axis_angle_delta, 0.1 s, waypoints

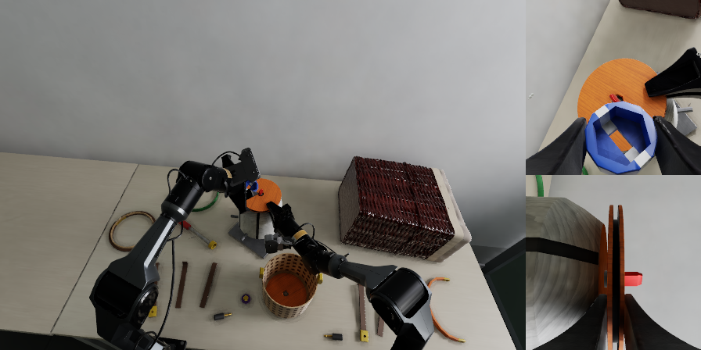R 397 21 229, 79 62 -2, 2 1 100, 10. L 383 86 348, 51 -46 -73, -85 -40 -34, 47. Camera -111 36 962, 66 2 -75, 6 -100 3

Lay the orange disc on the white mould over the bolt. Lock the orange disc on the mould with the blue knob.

right position: 0.0 0.0 0.1; rotation: 0.61 -0.79 -0.06 0.8; gripper: 0.0
left position: 0.0 0.0 0.1; rotation: 0.69 -0.55 0.47 0.6; gripper: 0.2
